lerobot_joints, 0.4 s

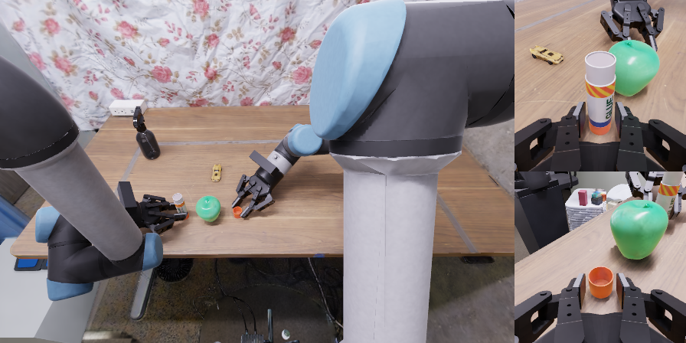R joints -176 -54 103 -94 -46 -145, 430 87 23, -55 66 -51, 77 64 -1, 34. L joints -167 -52 143 -208 -146 58, 413 270 37, 43 -76 -49, -87 -49 0, 32. Camera 11 37 620, 69 0 -72, -2 -100 -1
{"right_j1.pos": -175.8, "right_j2.pos": -54.1, "right_j3.pos": 103.0, "right_j4.pos": -94.1, "right_j5.pos": -45.7, "right_j6.pos": -144.6, "right_grip.pos": 40, "left_j1.pos": -167.2, "left_j2.pos": -52.1, "left_j3.pos": 142.8, "left_j4.pos": -207.6, "left_j5.pos": -146.1, "left_j6.pos": 58.4, "left_grip.pos": 38}

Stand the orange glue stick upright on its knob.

{"right_j1.pos": -178.4, "right_j2.pos": -55.8, "right_j3.pos": 99.2, "right_j4.pos": -86.9, "right_j5.pos": -47.5, "right_j6.pos": -147.1, "right_grip.pos": 61, "left_j1.pos": -162.0, "left_j2.pos": -61.9, "left_j3.pos": 143.8, "left_j4.pos": -191.4, "left_j5.pos": -148.1, "left_j6.pos": 67.2, "left_grip.pos": 61}
